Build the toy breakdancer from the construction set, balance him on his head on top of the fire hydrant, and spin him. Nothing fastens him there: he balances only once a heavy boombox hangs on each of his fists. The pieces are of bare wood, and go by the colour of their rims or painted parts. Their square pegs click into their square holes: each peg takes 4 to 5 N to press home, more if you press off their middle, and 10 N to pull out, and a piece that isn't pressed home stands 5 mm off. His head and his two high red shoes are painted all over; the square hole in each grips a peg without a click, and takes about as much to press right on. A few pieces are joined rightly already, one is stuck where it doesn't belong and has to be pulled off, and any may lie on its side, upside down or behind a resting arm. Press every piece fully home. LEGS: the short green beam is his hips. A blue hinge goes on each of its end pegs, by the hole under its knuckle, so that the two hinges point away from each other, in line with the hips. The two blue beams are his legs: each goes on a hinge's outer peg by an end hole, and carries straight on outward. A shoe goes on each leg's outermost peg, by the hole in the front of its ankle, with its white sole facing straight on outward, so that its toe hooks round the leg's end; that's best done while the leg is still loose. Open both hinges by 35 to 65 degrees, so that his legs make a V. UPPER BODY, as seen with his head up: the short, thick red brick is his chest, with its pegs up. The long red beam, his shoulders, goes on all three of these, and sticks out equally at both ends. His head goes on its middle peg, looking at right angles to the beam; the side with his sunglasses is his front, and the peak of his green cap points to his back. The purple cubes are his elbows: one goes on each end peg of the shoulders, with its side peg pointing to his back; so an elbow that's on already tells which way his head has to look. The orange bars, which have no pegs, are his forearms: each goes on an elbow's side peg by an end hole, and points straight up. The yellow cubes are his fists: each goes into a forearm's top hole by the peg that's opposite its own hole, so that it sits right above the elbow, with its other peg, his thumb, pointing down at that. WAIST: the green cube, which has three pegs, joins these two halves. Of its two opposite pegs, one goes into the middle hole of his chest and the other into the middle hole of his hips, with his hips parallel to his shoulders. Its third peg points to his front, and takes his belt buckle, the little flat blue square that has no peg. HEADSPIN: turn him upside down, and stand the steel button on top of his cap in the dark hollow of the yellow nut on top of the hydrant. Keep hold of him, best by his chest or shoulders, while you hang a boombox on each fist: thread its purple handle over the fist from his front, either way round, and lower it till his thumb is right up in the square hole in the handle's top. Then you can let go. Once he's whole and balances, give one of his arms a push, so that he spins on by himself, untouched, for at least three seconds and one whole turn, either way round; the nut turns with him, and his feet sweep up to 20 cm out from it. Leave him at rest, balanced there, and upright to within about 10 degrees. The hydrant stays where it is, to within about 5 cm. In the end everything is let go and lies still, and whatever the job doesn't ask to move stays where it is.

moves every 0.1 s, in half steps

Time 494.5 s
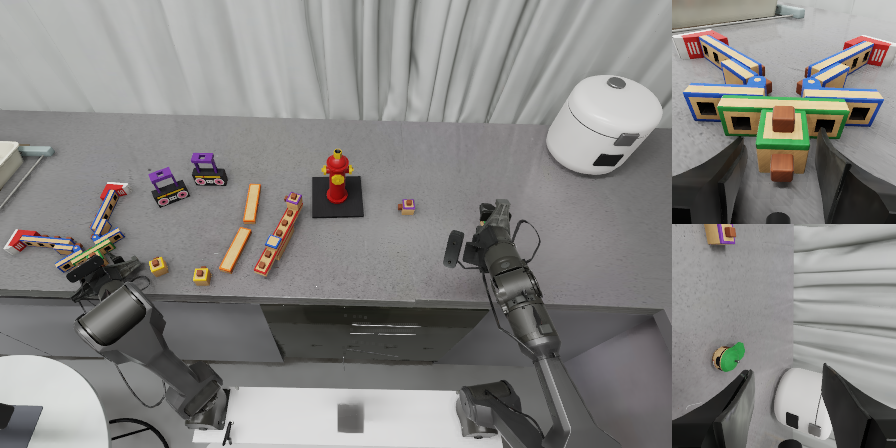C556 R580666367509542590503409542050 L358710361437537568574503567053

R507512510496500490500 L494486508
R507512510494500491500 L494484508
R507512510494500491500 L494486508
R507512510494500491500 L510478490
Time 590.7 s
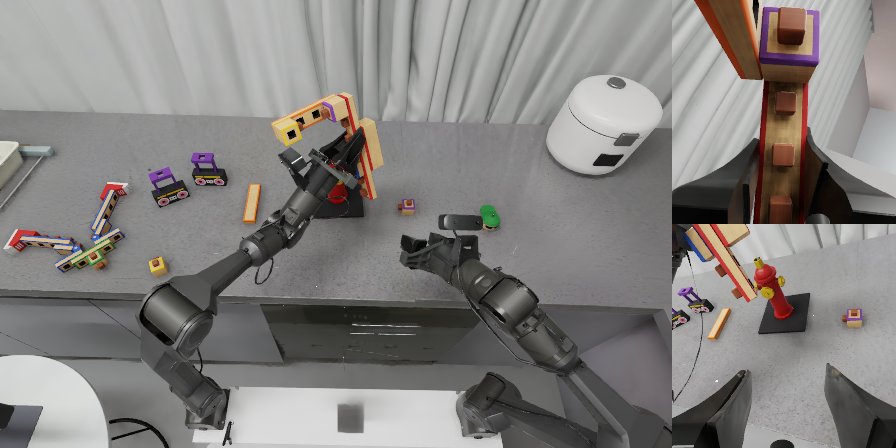C556 R541657348463550578592533522054 L511627385560451563547458423031

R501496499517490486500 L524522493476518481490
R501496499517490486500 L524520491476518481490
R501496499517490486500 L527520488476518481490
R501496499517492486500 L527518485476518481490
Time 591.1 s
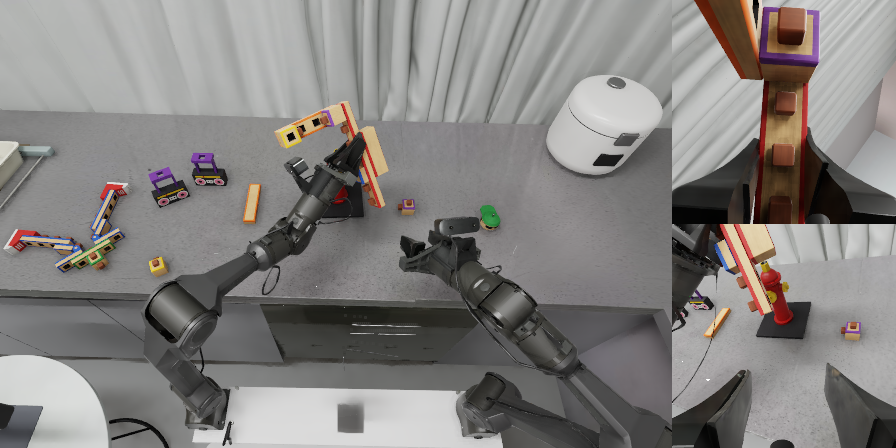C556 R541657348462546580592525529054 L511635389557458571536435433031

R501496499519490485500 L527520485479518481490
R500494497517490486500 L529518484479518481490
R500494497517490486500 L530518482481518480490
R500494497517492486500 L529518481481516480490
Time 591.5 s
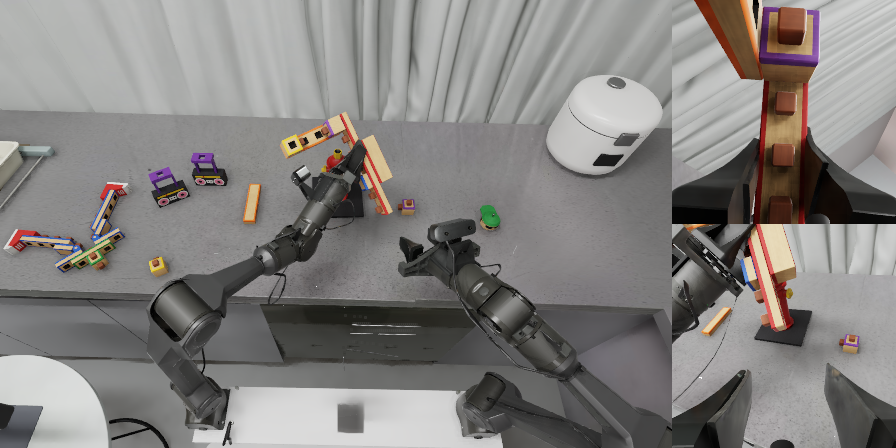C556 R540656349461542582592516536054 L513643391554466577522417448031

R500496497517492486500 L530518479482516481490
R499496496519490488500 L529518478482516481490
R499496496519490488500 L530516477482516481490
R499496496517490486500 L532516475482516481490
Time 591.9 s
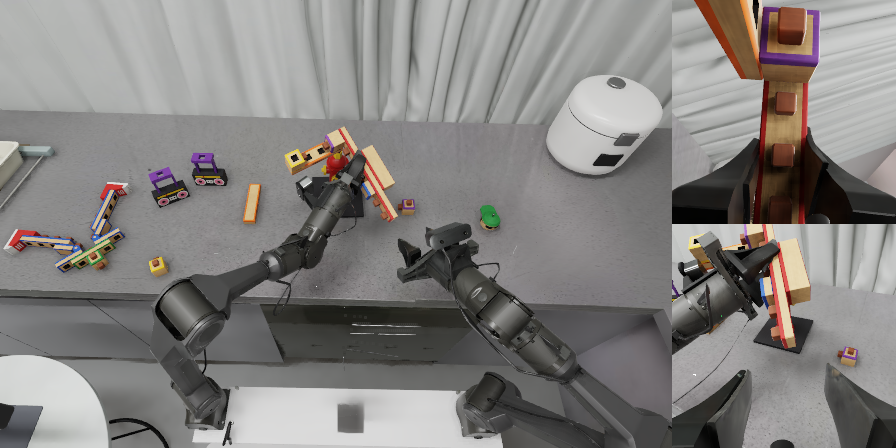C556 R539656348459538583591507542054 L513653392552476582508406468031

R499496496517492486500 L532516475483514480490
R499496496517492486500 L532516475483514480490
R497496494517490486500 L532518475483512480490
R497496494517490486500 L532516472483512480490
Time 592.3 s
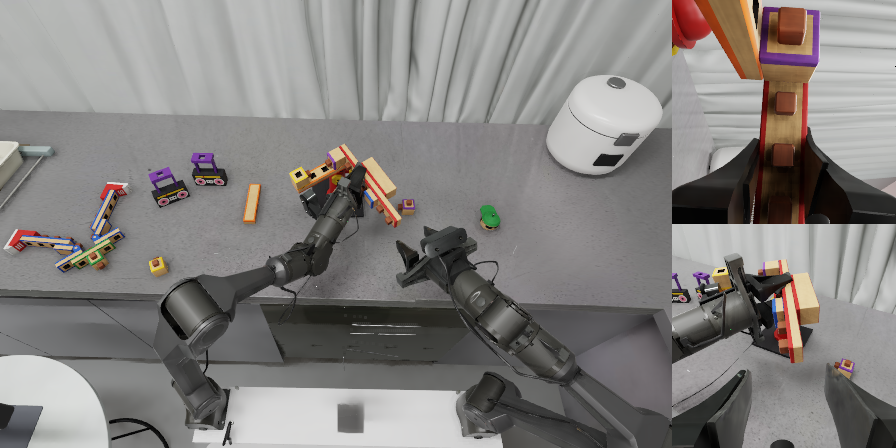C556 R538656348457534584588497547054 L515663391549486586492401489031

R497496494517490486500 L532518472483512480490
R496498496517492486500 L533518471483512480490
R496502501513494488500 L532512472488512484490
R496504507507498490500 L532504472493512487490
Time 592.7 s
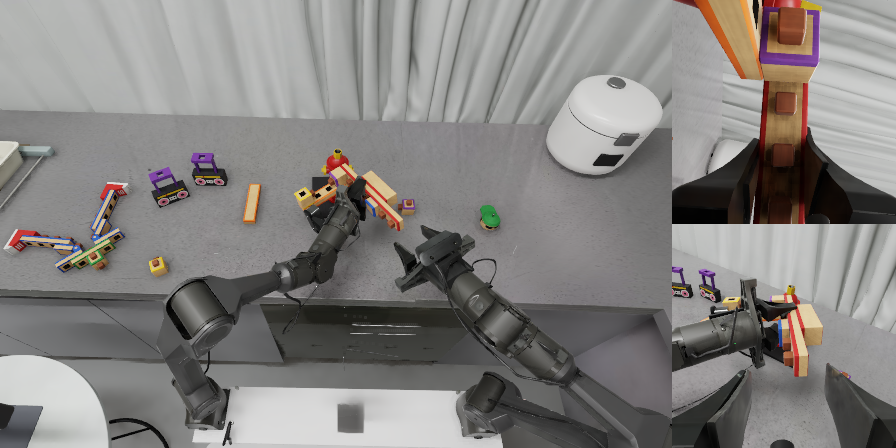C556 R537655348455530584586488550054 L516673390547497588478403509031

R496508513502500493500 L530494474500512492490
R497512517497502491500 L529486475504512493490
R498512518497504491500 L527478476509512497490
R497508514496504496500 L527472476511512500490
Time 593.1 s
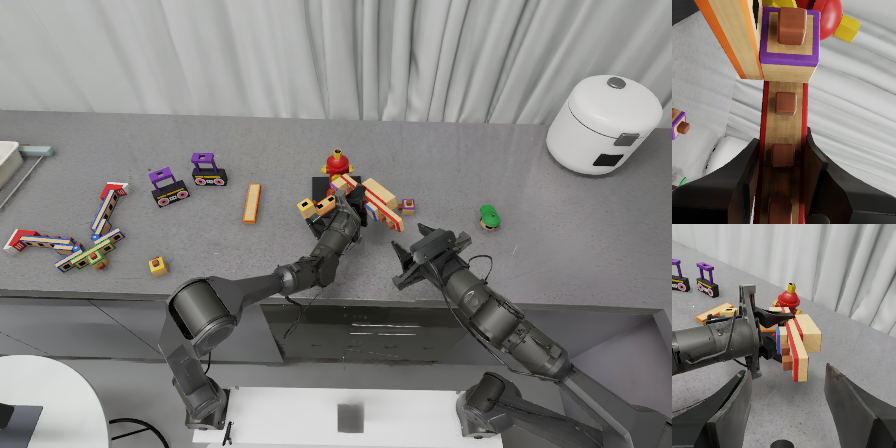C556 R536657350456533584585484551054 L516677389547502588471406518031

R500504508 L527468479514512503490
R504500507 L527464479518512505490
R506496506 L526462481520512506490
R504496504 L526460481521512505490
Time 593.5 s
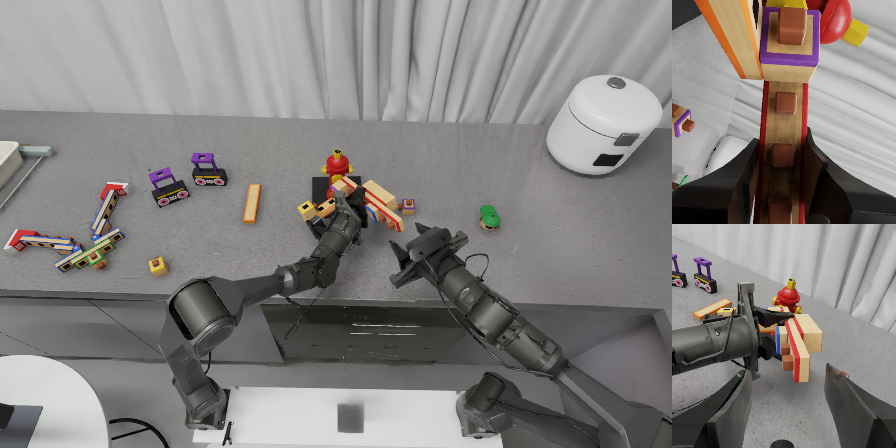C556 R535658351457534584585484550054 L517678388547504588470407520031

R504496501 L526458481523512506490
R504496501 L526458481523512506490
R504496501 L526458481523512506490
R504496501 L526456481523512506490
R504496501 L526456481523512506490
R504496501 L526456481524512508490
R504496501 L526456481524512508490
R504496501 L526456481524512508490
R504496501 L524454482524512508490
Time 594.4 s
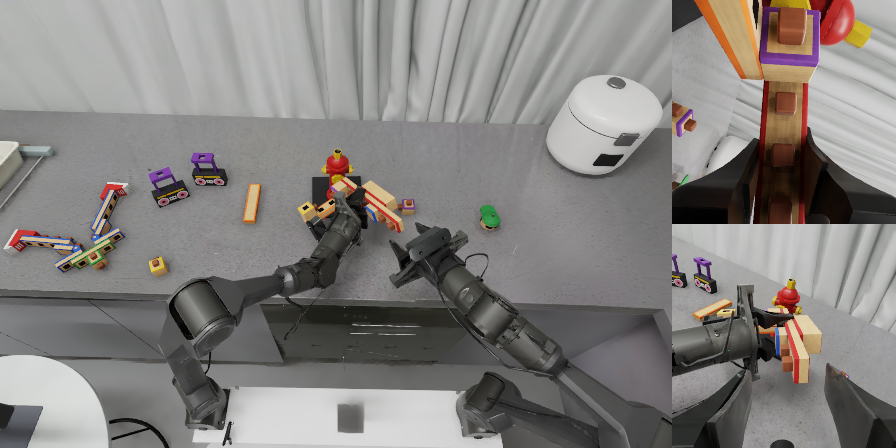C556 R535658351457534584585484550054 L517679388547504588469407520031

R504496501 L524454482524512508490
R504496501 L524458482521510507490
R504496501 L523458483521510507490
R504496501 L521458485521510507490
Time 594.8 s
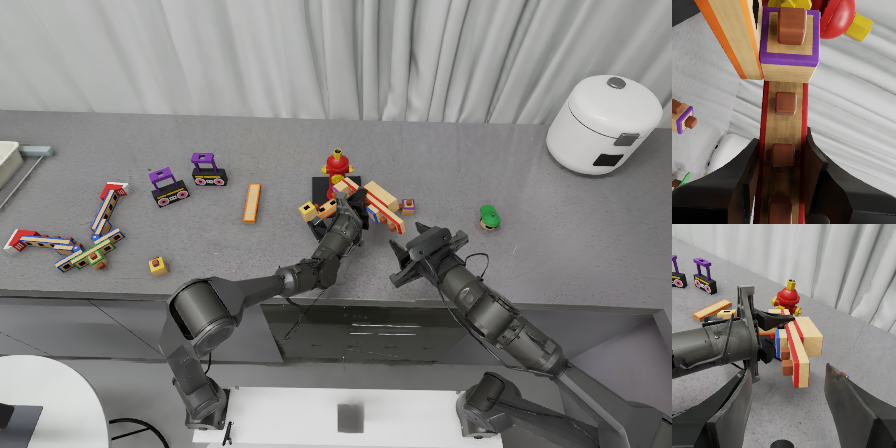C556 R535658351457534584585484550054 L517678388547504588470407520031

L520458486520510506490
L519458488520510506490
L519458488520510506490
L519458488520510506490
L519458488520510506490
L519458488520510506490
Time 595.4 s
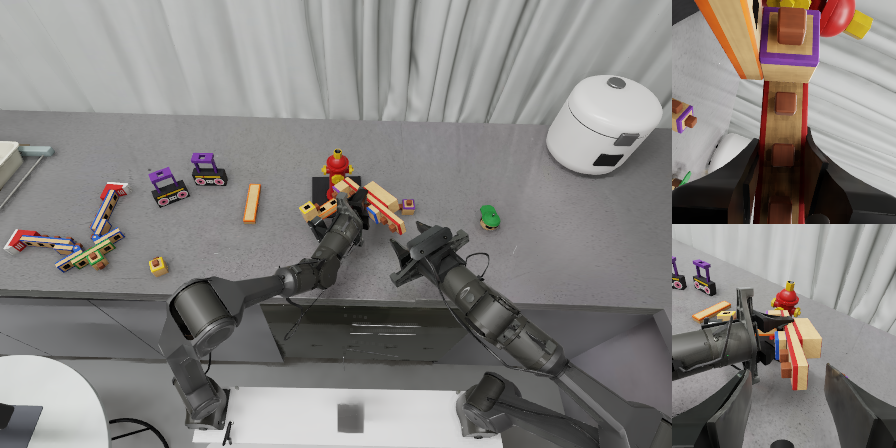C556 R536657351457533584585484550054 L518678387548503588471406519031

L517462489518508505490
L513464490517506503490
L510470493513504502490
L509476492510504502490
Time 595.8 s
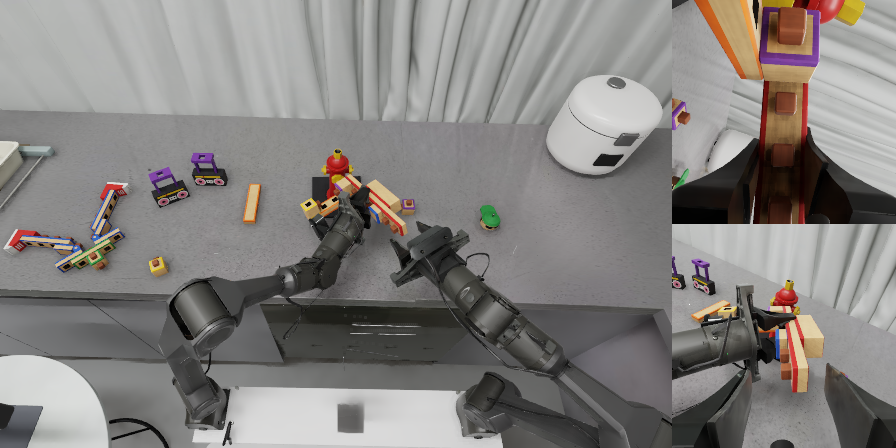C556 R536658351457534584585484550054 L519676387550501587472405517031

L509478492510504502490
L509480492510504502490
L509480492508504503490
L509480492508504503490
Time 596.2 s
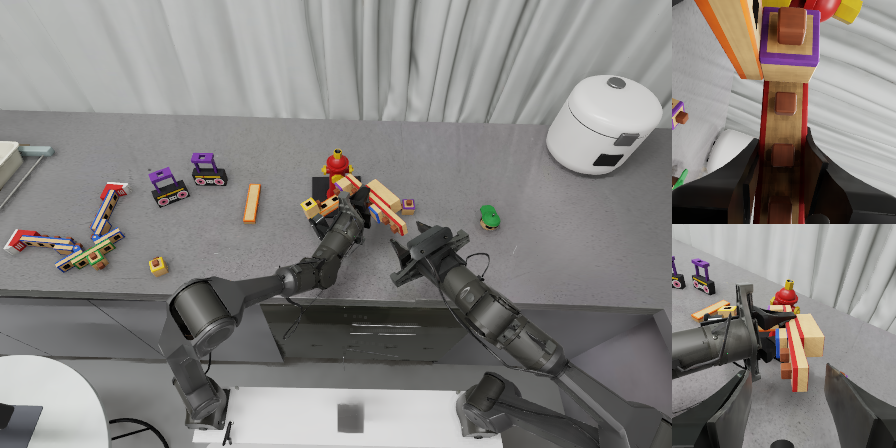C556 R536658351458534584585484550054 L519676387549500587472405516031

L509482492508504503490
L509482492507504502490
L509482492507504502490
L507482493507504502490
L507482493507504502490
L507482493507504502490
L507482493507504502490
L507482493507504502490
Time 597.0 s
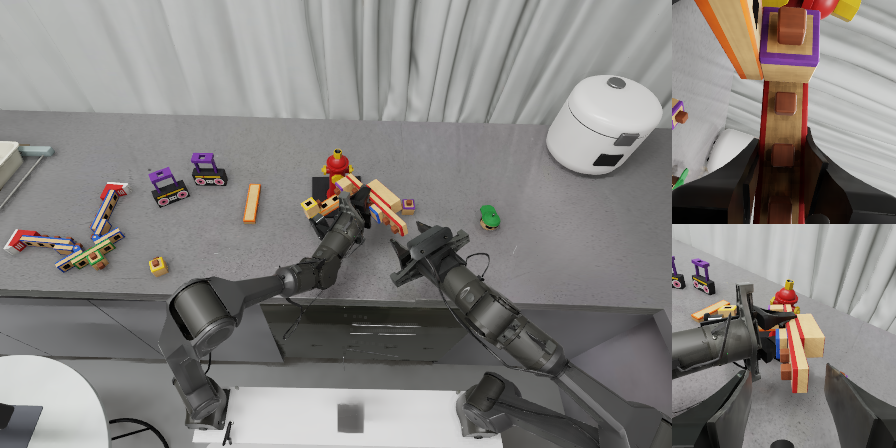C556 R536658351458534584585484550054 L519675387550499587473405515031

L507484493507504502490
L504488496
L503492497
L501494499
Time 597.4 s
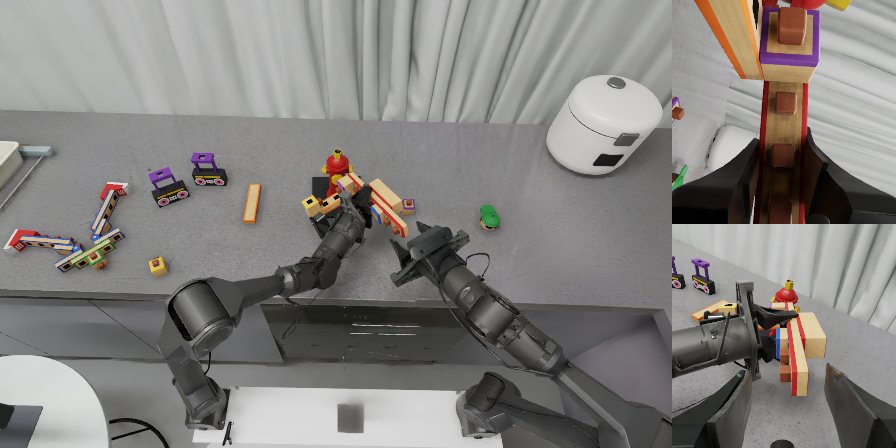C556 R536658351458534584585484550054 L520674386551498586474404514031

L500496500
L500496500
L500496500
L500496500
L500496500
hold
L500496500
L500496500
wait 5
R497510514499500499500
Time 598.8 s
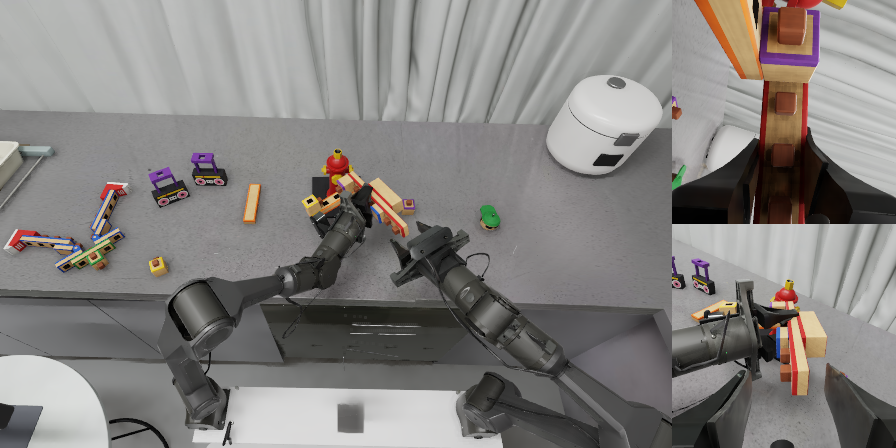C556 R536658351458534584586484549054 L520674386551498586474404513031

R492522530494500497500
R488528539493498496500
R482530542493496496500
R479526542494496497500
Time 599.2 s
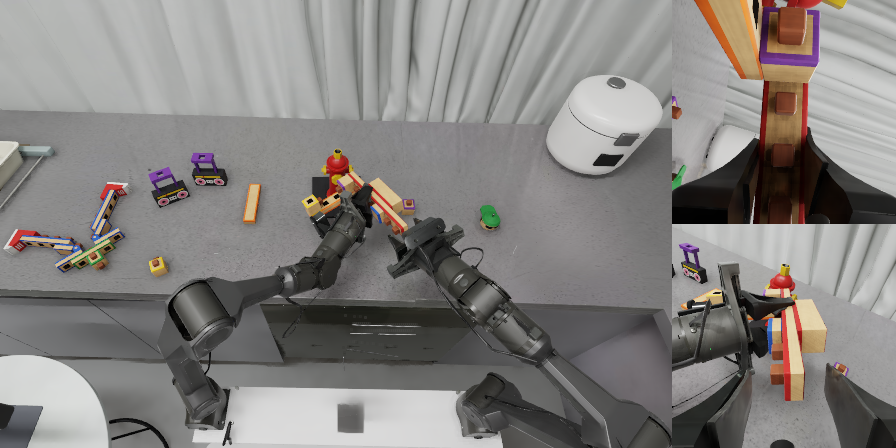C556 R536664357460540582586485549054 L520674386551498586474404513031

R481520541496496499500
R484510529
R483504522500498500500
R483500519500498500500
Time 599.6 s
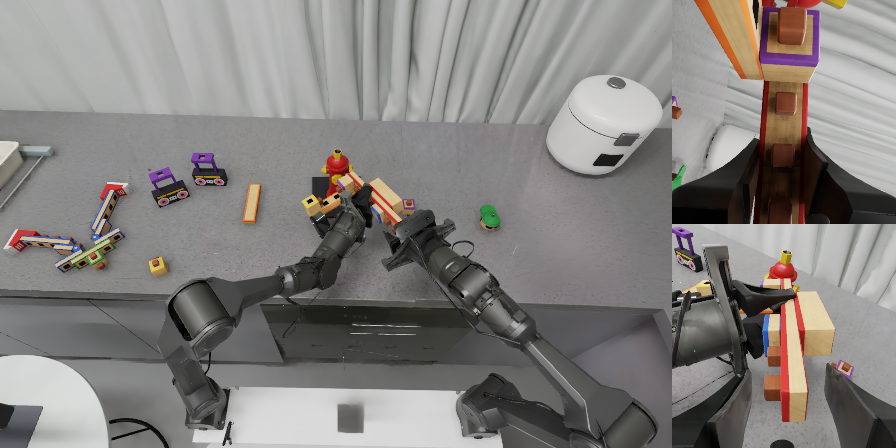C556 R534668362461545581585485550054 L520674386551497586474404513031

R483498519
R487496512
R488494511501498501500
R488492511
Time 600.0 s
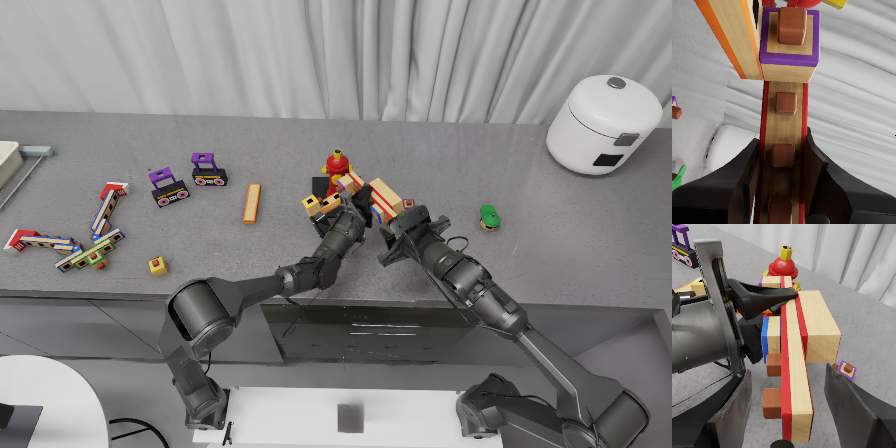C556 R532669365462546580585484550054 L520674386551497586474404513031

R488494511
R488498511500498503500
R487496512
R489490508
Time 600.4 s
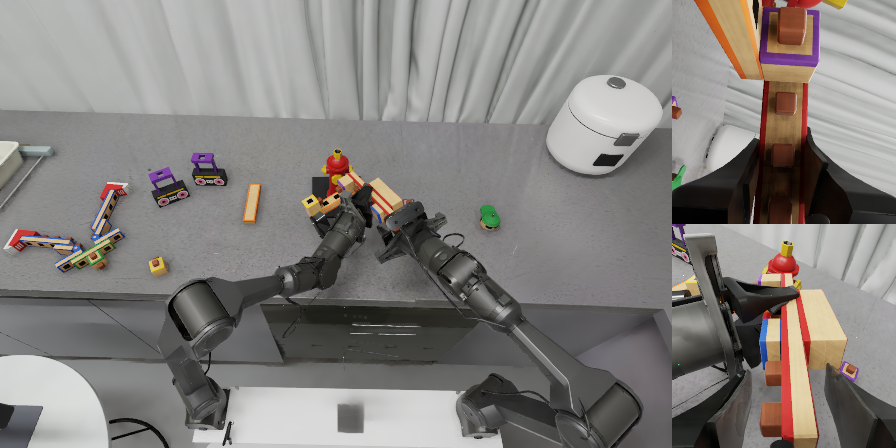C556 R531671367463548579585484550054 L520674386551497586474404513031

R491488503
R493484498504498504500
R494484497504498504500
R494486497504498504500
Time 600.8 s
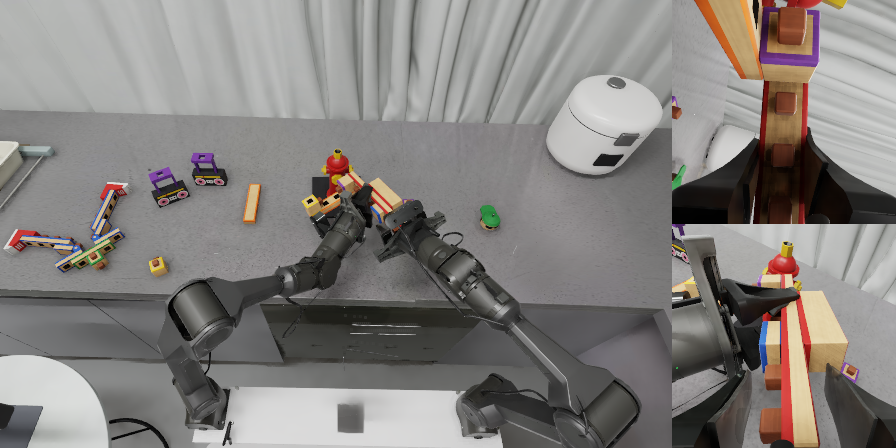C556 R531671367463548579585484550054 L520674386551497586474404513031

R494488497
R494488497
R494488497
R494488497
R494488497
R494488497
R494488497
R494488497
R494488497
R494490497
R497492497
R499492499
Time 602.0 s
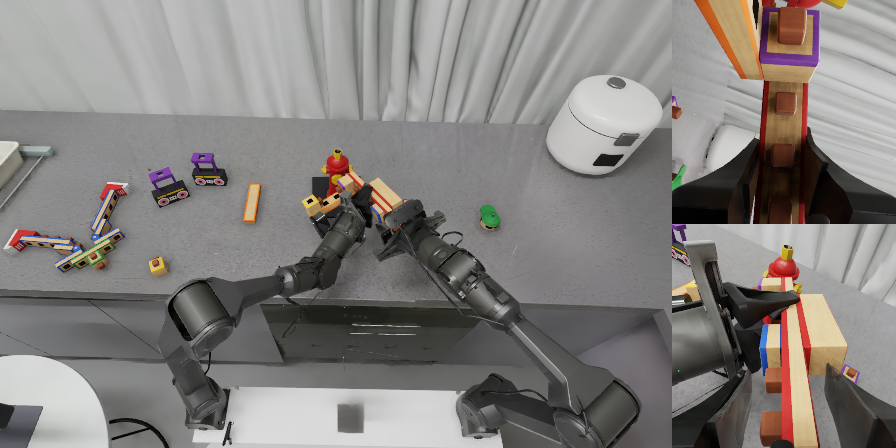C556 R531670368462548579585485550054 L520674386551497586474404513031

R499494499
R497494497
R497494497
R497494497
R497496497
R500496497
R500494497
R500496497
R499494496
R497494494
R497494494
R499492496
R501492496
R501494496
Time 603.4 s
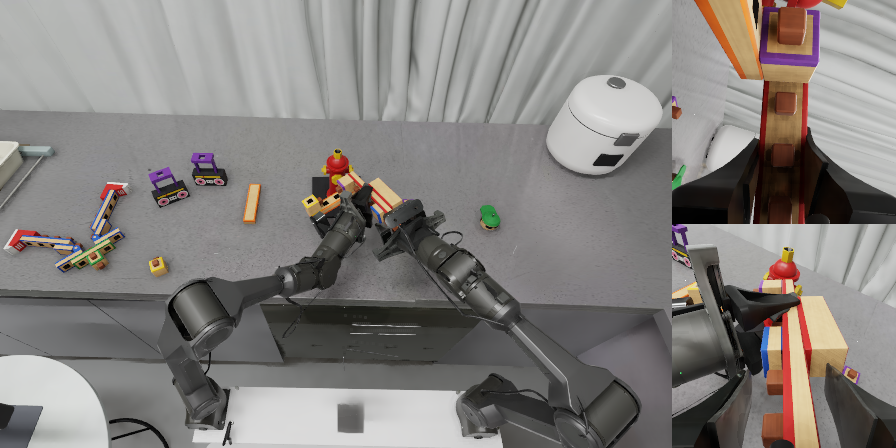C556 R530670368462547579585485550054 L520674386551497586474404513031

R501496496
R501496496
R501496496
R500496494
R500496494
R501496496
R501496496
R501496496
R501496496
R501496496
R501496496
R501496496
R501496496
R501496496
R501494496
R503496497
R503496497
R503496497
R501496496
R501496496
R501496496
R501496496
R501496496
R501496496503498500460
R501496496503500500460
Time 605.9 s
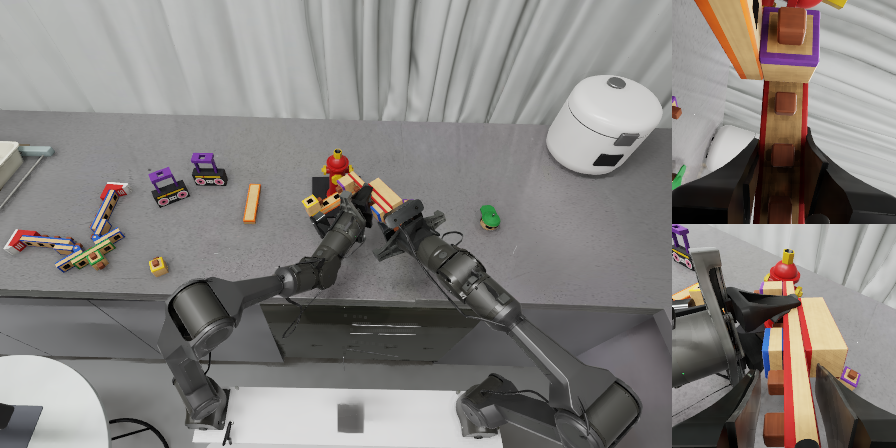C556 R530669367461547580585485550033 L520674386551497586473404513031

R500498497500500500460
R500502497500500500474
R501502499500500500474
R501502499500500500474
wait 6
L500502500500500500525
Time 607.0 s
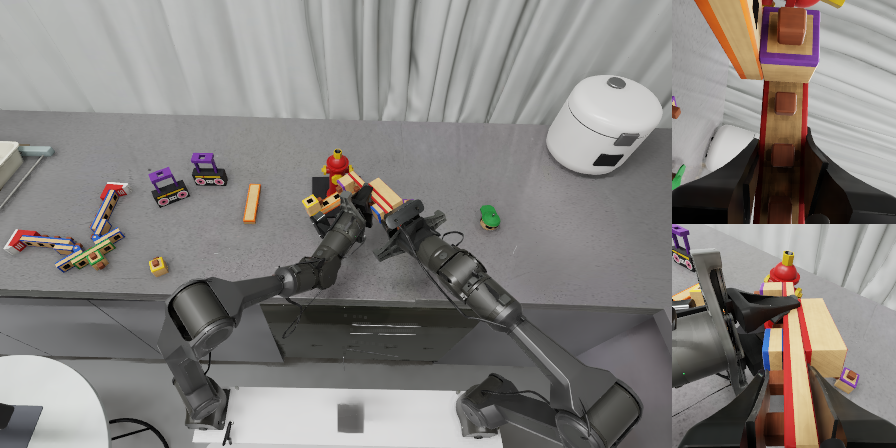C556 R531669367461546580585485550026 L520673386552497586473404513033

L500502500500500500525
L499502501499500499521
R499492501 L501508501
R499492501 L501508501
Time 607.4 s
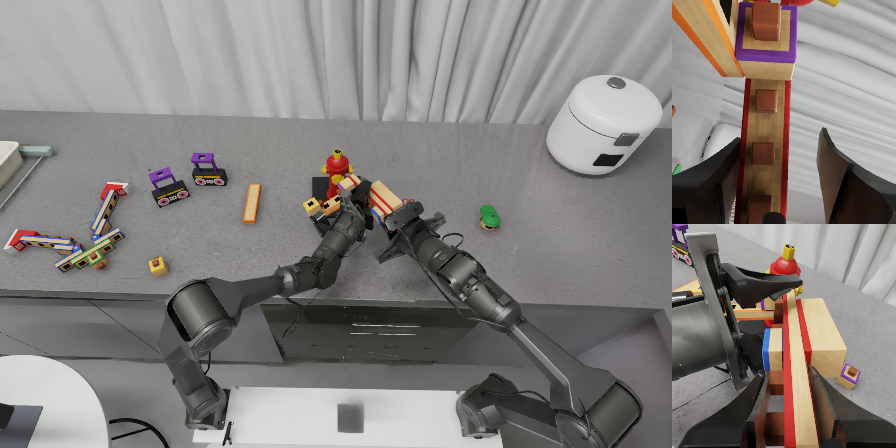C556 R531670367462547579585485550026 L520672386551496586472405512056

R499492501 L501510501
R499492501 L501510501
R499492501 L501510501
R499492501 L501510501
R497492500 L501510501
R497492500 L501508501
R499492501 L501508501
R500492503 L500508500
R500492503 L501508501
R499492501 L501508501
R499492501 L500508500
R499492501 L501508501
R499492501 L501508501
R497492500 L501508501
R497492500 L500508500
R499492501 L501508501
R499492501 L501508501
R499492501 L500508500
R499492501 L500508500
R500492503 L501508501
R500492503 L501508501
R499492501 L500508500
R499492501 L500508500
R499492501 L501508501
R499492501 L501508501
R497492500 L500508500
R497492500 L500508500
R499492501 L501508501
R499492501 L501508501
R499492501 L490510481
R499492501 L481514463
R499492501 L470516437500504503500
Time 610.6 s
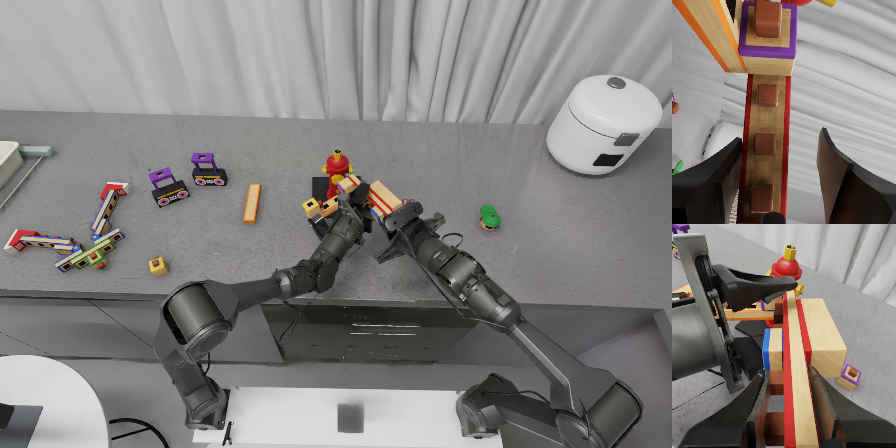C556 R531670367461547579585485551026 L518672383552496585472405512056

R500492503 L465518420500508503500
R500494503 L476518420501518501500
R500494503 L494520425503528500500
R500494503 L507524438503532500500
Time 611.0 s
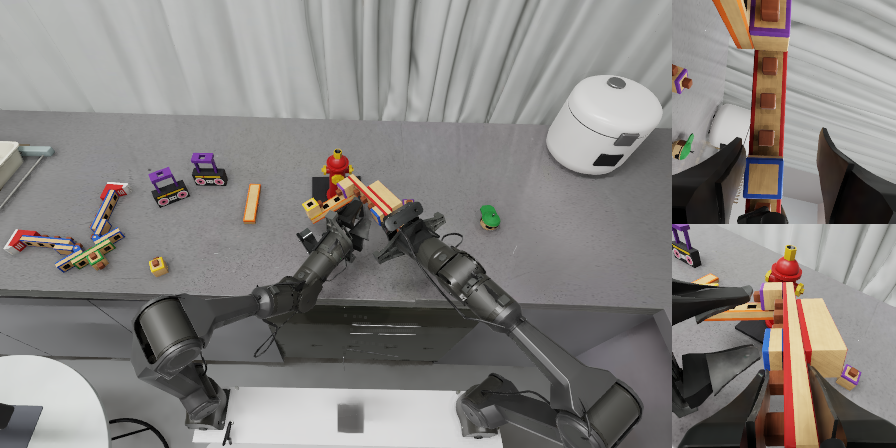C556 R531670367461547579585485551026 L515671371561493579472405513056

R500494503 L509528446501530501500
R500494503 L506530461499522504500
R500494503 L502530470497516503500
R500494503 L498530480496510504500
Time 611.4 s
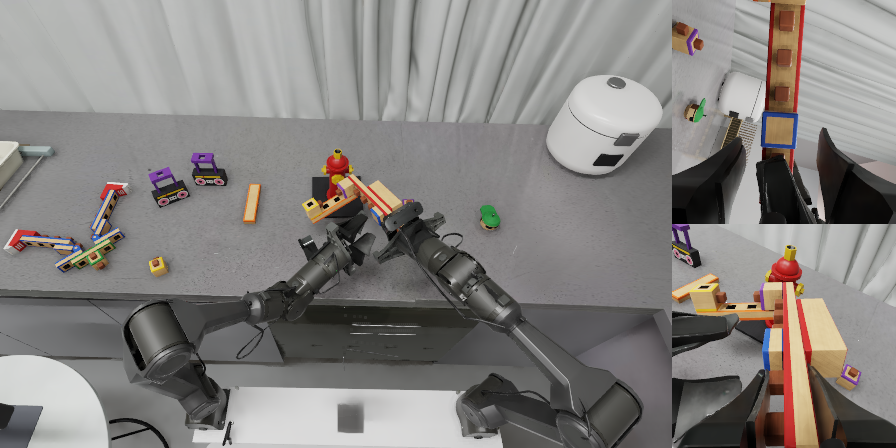C556 R531670367461547579585485551026 L517672363572491569474405515056

R500494503 L495530489494506503500
R500494503 L493528496494502503500
R500494503 L493526501
R500494503 L493526504
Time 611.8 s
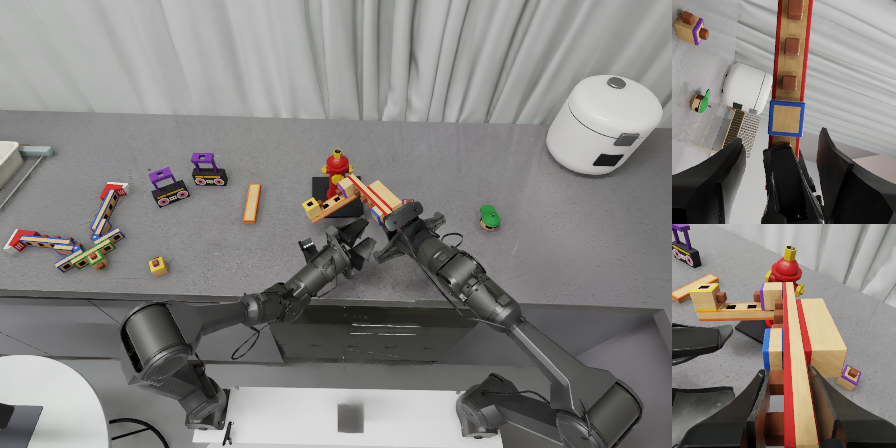C556 R531670367461547579585485551026 L517673361574491567474405516056

R500494503 L491526506494498503500
L490526507496496504500
L491526508496496504500
L491526508496496504500
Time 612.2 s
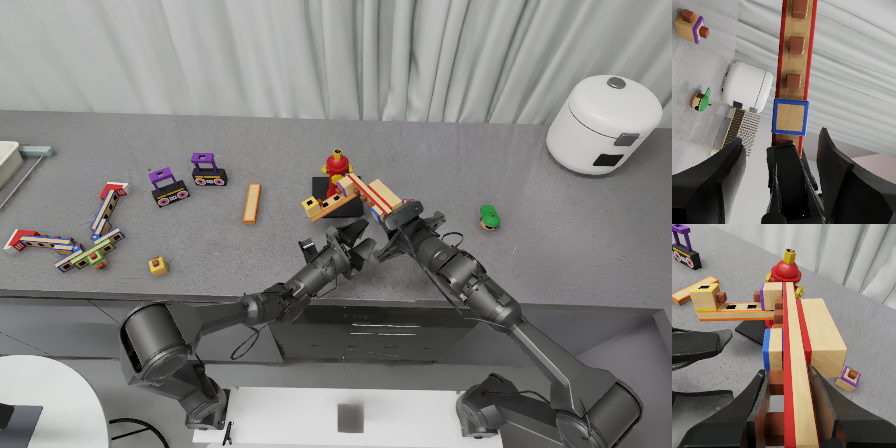C556 R530669367461547580585485550026 L518673361575491566474405517056

L491526508494496503500
L491526508494496503500
L491526508494496503500
L491526508494496503500
L491526508496496504500
L490526510496496504500
L490526510494496503500
L491526508494496503500
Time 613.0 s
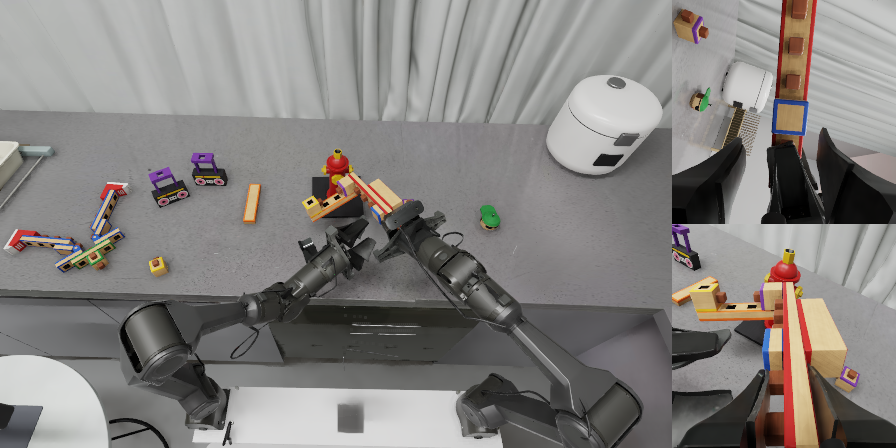C556 R531669367461547580585485550026 L517673361575491566474405516056

L491526508494496503500
L491526508494494503500
L491526508494494503500
L490526510494494503500
L490526510496494504500
L490526510496494504500
L490526510496494504500
L490526510496494504500
L490526510496494504500
L491522508496496501500
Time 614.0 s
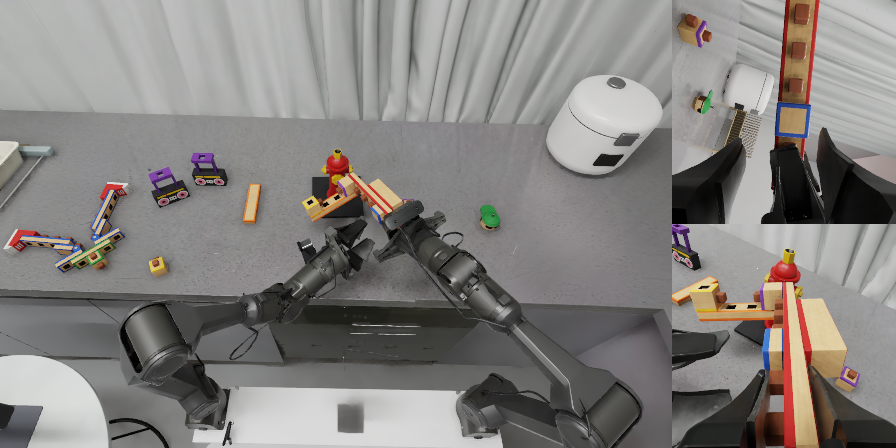C556 R531669367461547580585485550026 L517674361574492567475405517056

L496516507
L500512506
L501514504
L501514504
L510504519499498499500
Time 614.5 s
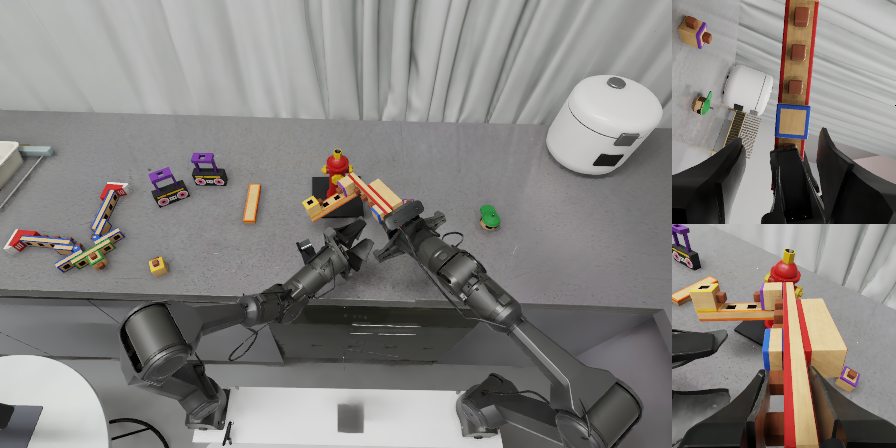C556 R531669367461547580585485550026 L516674362574492567475405516056

L516496531500496497500
L518492533
L519490531
L521496527500498497500
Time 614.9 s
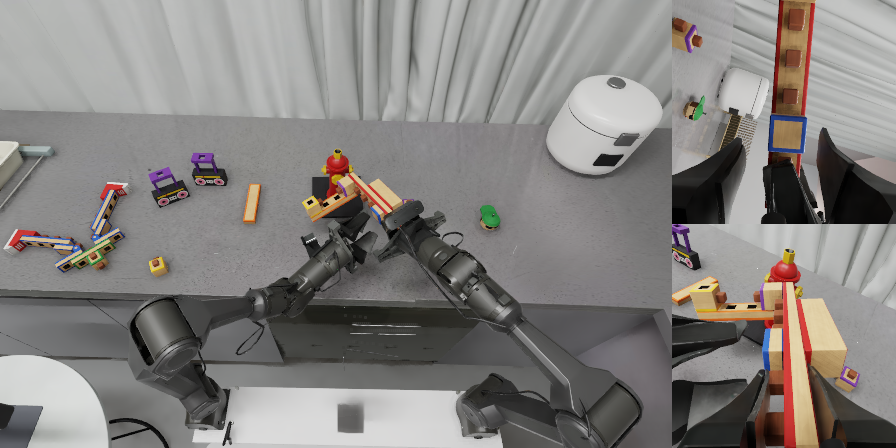C556 R531669367461547580585485550026 L519673366572490568473405515056

L521500524
L515504516
L512500516
L512498516
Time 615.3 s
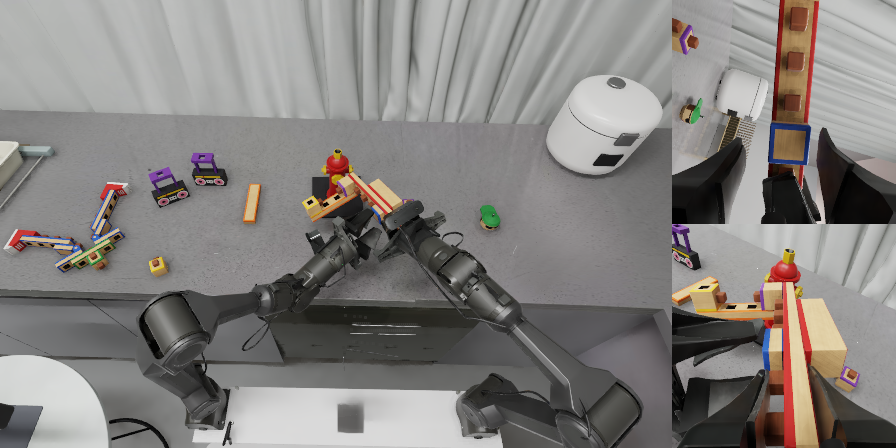C556 R531669367461547580585485550026 L521673368572490568472405514056

L515498516499498499500
L515500516
L514500517
L511500512
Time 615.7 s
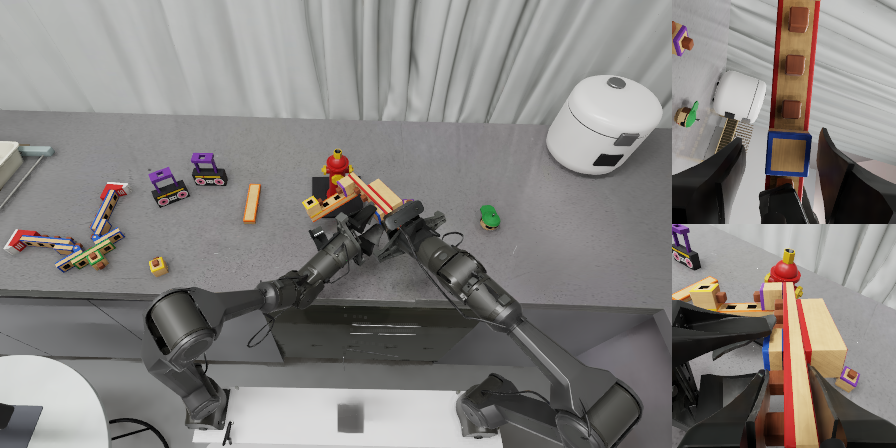C556 R531669367461547580585485550026 L522673370571489569472405514056

L507502507
L506502506
L504502504
L503500506
L504500504
L504500504
L504500504
L504500504
L504500504
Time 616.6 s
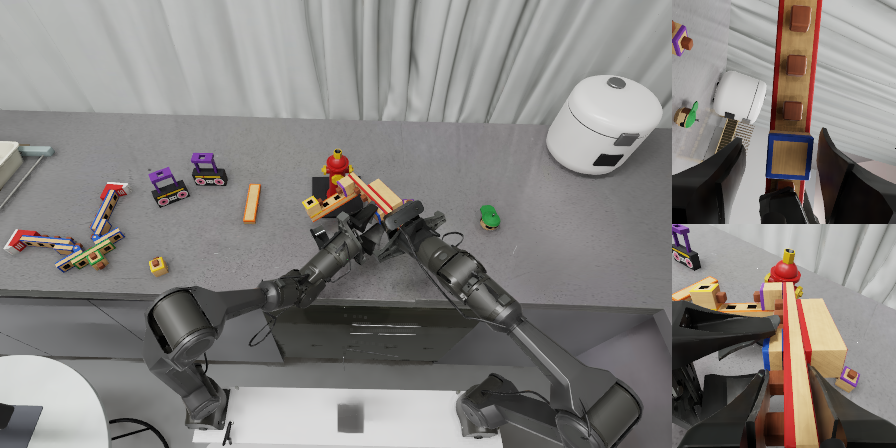C556 R531669367461547580585485550026 L523673371571489569472405514056

L501500504
hold
hold
L500500500501500499500
L500498500
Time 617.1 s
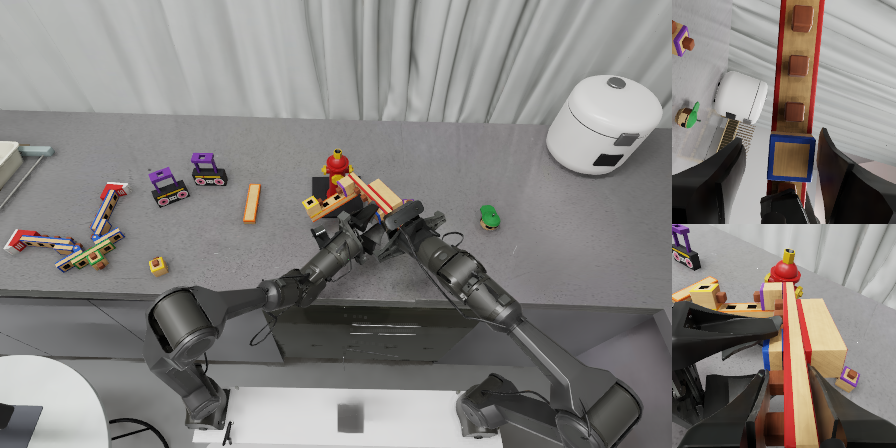C556 R531669367461547580585485550026 L523673371571490569472405515056

L500496500
L499492499
L499492499
L499492499
L497492500
L497492500
L499492499
L499492499
L499492499
L499492499
L499492499
L497492500
L499492499
L499492499
L499492499
L499494499
L499492499
L499494499
L499494499
L499494499
L499494499
L499494499
L499494499
L500494500
L500496500
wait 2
L499494499
L499490499501500499500
L499490499
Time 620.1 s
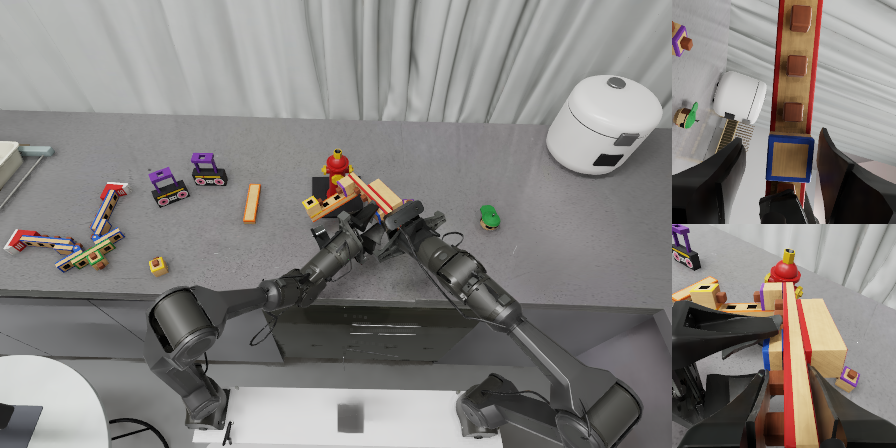C556 R531669367461547580585485550026 L523673371571489569472405514056

L497488497503500497500
L497490497
L499492499
L499494499
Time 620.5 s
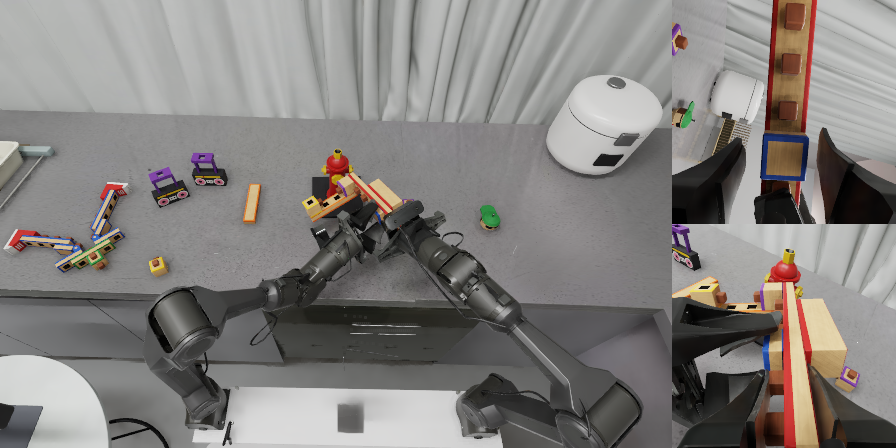C556 R531669367461547580585485550026 L523672371571488569471405513056

L499496499
L499496499
L499496499
L499496499
L499496499
L499496499
hold
L500500500500500500460
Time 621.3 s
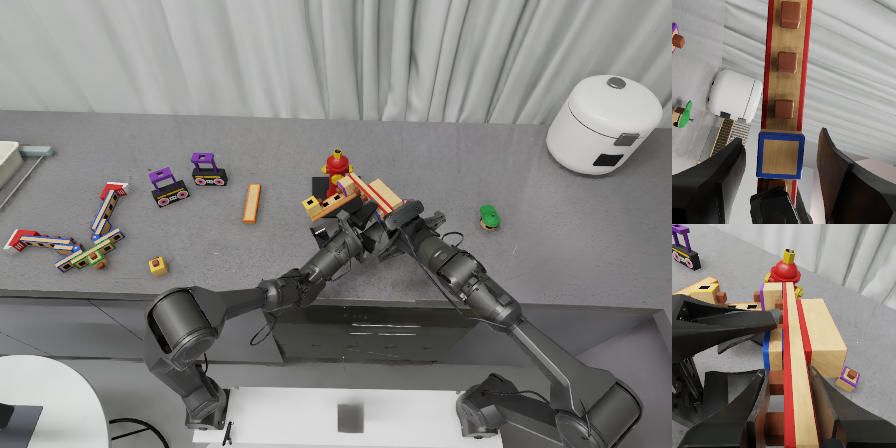C556 R531669367461547580585485550026 L523671371571487569470405513049

L500502500500500500460
L500502500500500500460
L500502500500500500470
L500502500500500500470
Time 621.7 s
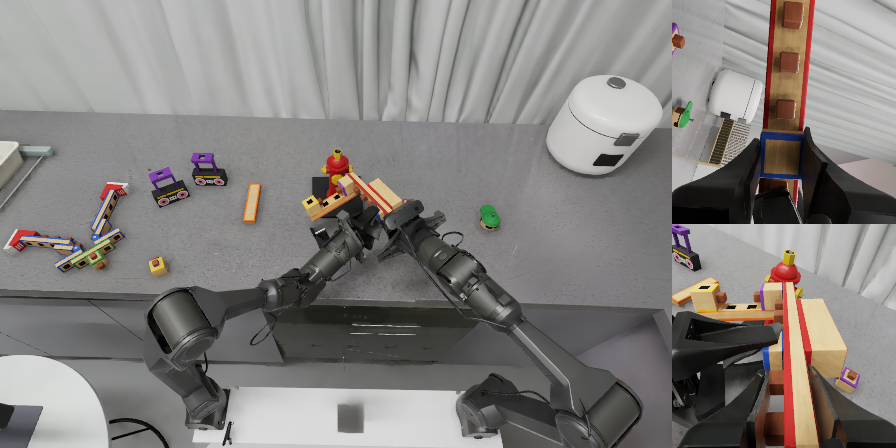C556 R530669367461546580585484550026 L523671371571487569470405513031

L500502500500500500470
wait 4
R508500503501502499490 L496504501499500501490
R517496506503504497490 L494510503496498501490
R522494509503506494490 L493512504
R525492512504506493490 L491514503
R529492513504508493490 L491516503494498503490
R535490516504510493490 L489520503494498503490
R539490518506510492490 L487522504493498504490
R545488521507512490490 L486524505493496504490
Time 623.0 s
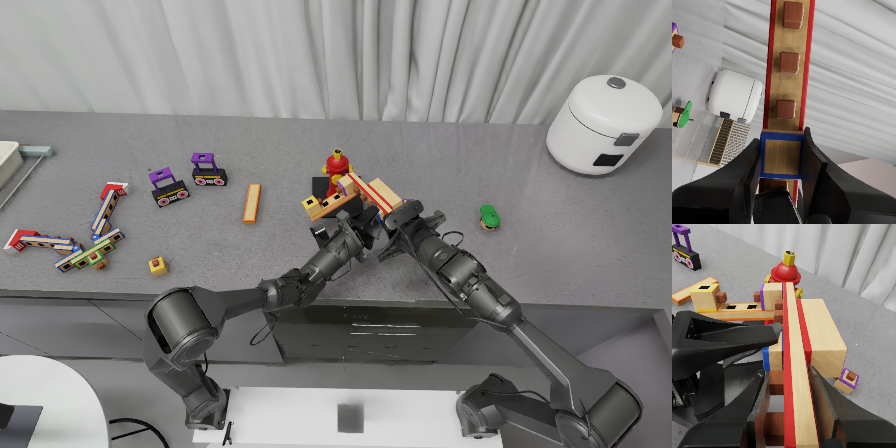C556 R530669367461546580585484551026 L523671371571487569470405513031

R545488521506512492490 L486526505493496504490
R543488519506512494490 L486524505493496504490
R543488519506512494490 L486524505493496504490
R542488518506514494490 L486524505493496504490
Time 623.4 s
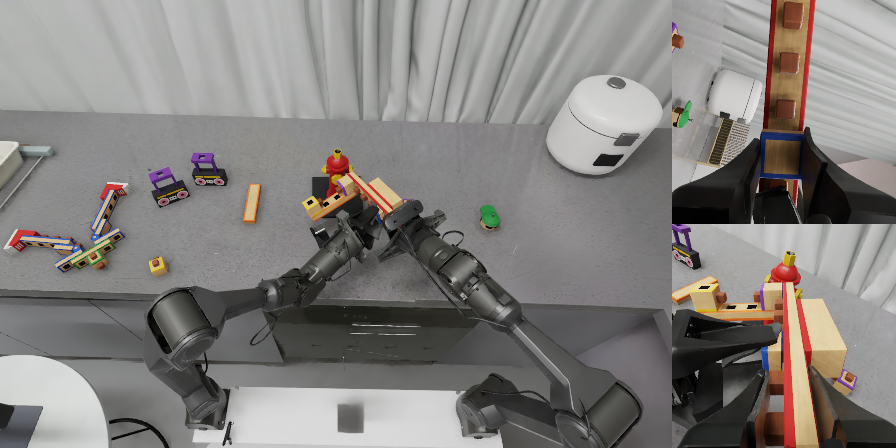C556 R531669367461546580584482551026 L523671371571487569470405513031

R542488518506514494490 L486524505493498504490
R542488518504514496490 L487524504493498504490
R523490506503506497490 L491520506493498504490
R508492500 L496512501
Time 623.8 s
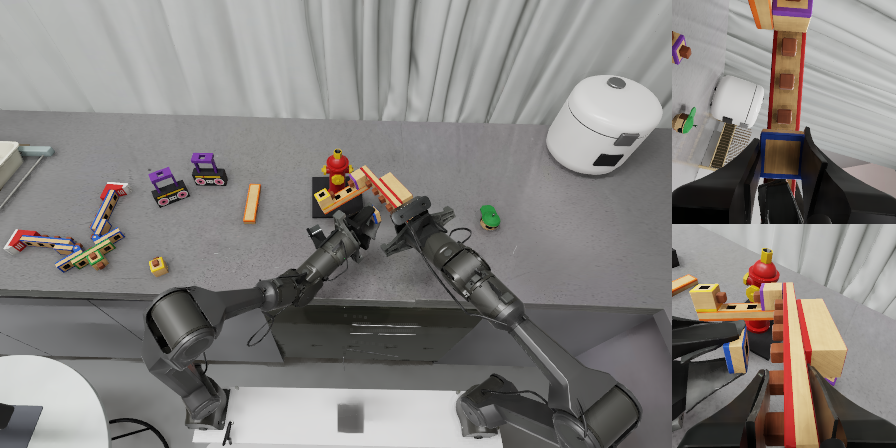C556 R536668370467545583587480545026 L521673372570489571471405514031

R507492499 L499512499
R506492497 L499512499
R506492497 L499512501
R503492497 L500512500
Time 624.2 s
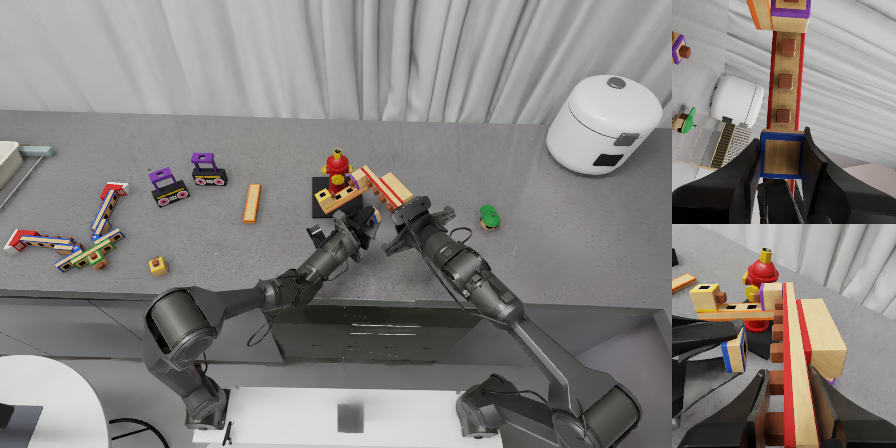C556 R536668370467545583587479545026 L521673372570489571471405514031

R503492497 L499512499
R503492497 L499512499
R503494497 L499512499
R504494496 L500512500
R503494497 L500512500
R503494497 L500512500
R503494497 L500512500
R503494497 L500512500
